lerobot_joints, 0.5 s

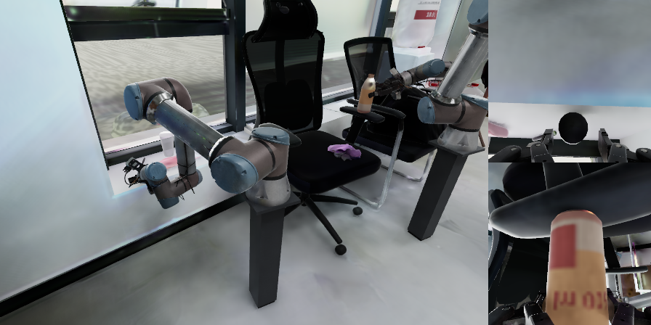R joints 63 -108 149 -107 -22 -114, 369 -264 745, 29 89 -34, -95 31 0, 65. L joints 119 -17 107 -239 -101 7, 557 900 409, 83 23 -50, -27 96 -1, 54. Camera -663 873 1095, 81 -35 -48, -39 -92 0
{"right_j1.pos": 62.8, "right_j2.pos": -107.9, "right_j3.pos": 148.6, "right_j4.pos": -107.4, "right_j5.pos": -22.4, "right_j6.pos": -114.5, "right_grip.pos": 74, "left_j1.pos": 119.1, "left_j2.pos": -16.9, "left_j3.pos": 107.1, "left_j4.pos": -238.6, "left_j5.pos": -101.5, "left_j6.pos": 7.2, "left_grip.pos": 62}

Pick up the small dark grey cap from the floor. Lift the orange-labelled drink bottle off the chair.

{"right_j1.pos": 62.8, "right_j2.pos": -107.9, "right_j3.pos": 148.6, "right_j4.pos": -107.4, "right_j5.pos": -22.4, "right_j6.pos": -114.5, "right_grip.pos": 28, "left_j1.pos": 120.0, "left_j2.pos": 5.5, "left_j3.pos": 85.0, "left_j4.pos": -270.2, "left_j5.pos": -104.4, "left_j6.pos": 0.4, "left_grip.pos": 48}
